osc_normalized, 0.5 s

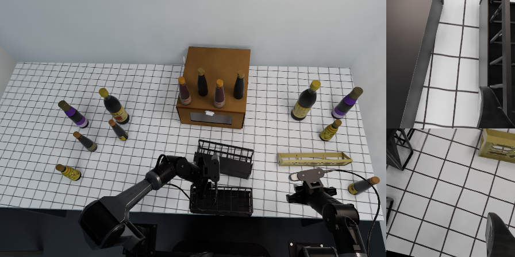R 205 -252 178, 49 14 -86, 26 -97 -1, 24. L 209 38 125, 1 -51 -86, -100 -9 4, 23. Camera -6 2 1029, 42 13 -90, 11 -99 -10

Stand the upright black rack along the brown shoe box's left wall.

[0.000, 0.000, 0.000, 0.000, 0.000, 0.000, 0.52, 0.009, -0.013, -0.018, -0.008, -0.013, -0.036, 0.51]
